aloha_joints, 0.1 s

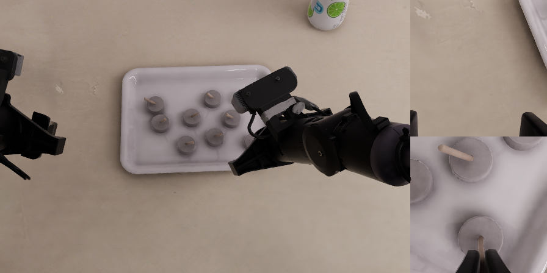R joints 35 106 -45 7 11 -7, 305 -94 50, 37 26 -89, 56 -83 -1, 3. L joints -19 69 -37 3 31 -3, 273 230 139, 49 -14 -86, -27 -96 1, 59. Camera 6 -1 696, 42 -1 -91, 4 -100 3
[-0.338, 1.205, -0.648, 0.060, 0.548, -0.056, 0.59, 0.614, 1.847, -0.793, 0.124, 0.187, -0.116, 0.03]

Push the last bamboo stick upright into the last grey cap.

[-0.338, 1.205, -0.648, 0.060, 0.548, -0.056, 0.60, 0.612, 1.860, -0.796, 0.148, 0.175, -0.151, 0.00]
